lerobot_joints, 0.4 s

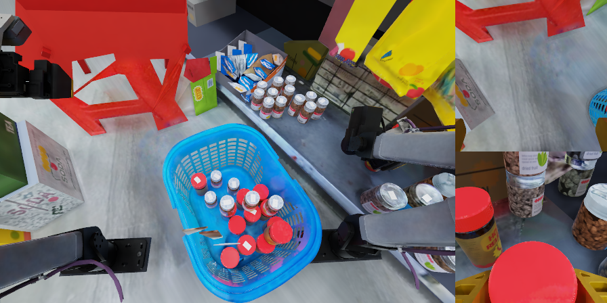R joints -12 87 31 1 64 50, 240 -511 216, 6 -93 -37, -100 -9 5, 50. L joints 12 77 98 -83 6 11, 277 351 435, 47 0 -88, -2 -100 -1, 93. Camera -13 8 694, 49 -4 -87, -4 -100 2
{"right_j1.pos": -12.0, "right_j2.pos": 87.4, "right_j3.pos": 30.7, "right_j4.pos": 0.8, "right_j5.pos": 63.6, "right_j6.pos": 49.8, "right_grip.pos": 54, "left_j1.pos": 11.6, "left_j2.pos": 77.1, "left_j3.pos": 98.0, "left_j4.pos": -83.1, "left_j5.pos": 5.5, "left_j6.pos": 11.3, "left_grip.pos": 100}

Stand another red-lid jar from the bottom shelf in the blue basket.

{"right_j1.pos": -11.1, "right_j2.pos": 85.6, "right_j3.pos": 33.4, "right_j4.pos": -4.0, "right_j5.pos": 65.0, "right_j6.pos": 52.5, "right_grip.pos": 10, "left_j1.pos": 11.6, "left_j2.pos": 77.1, "left_j3.pos": 98.0, "left_j4.pos": -83.1, "left_j5.pos": 5.5, "left_j6.pos": 11.3, "left_grip.pos": 100}
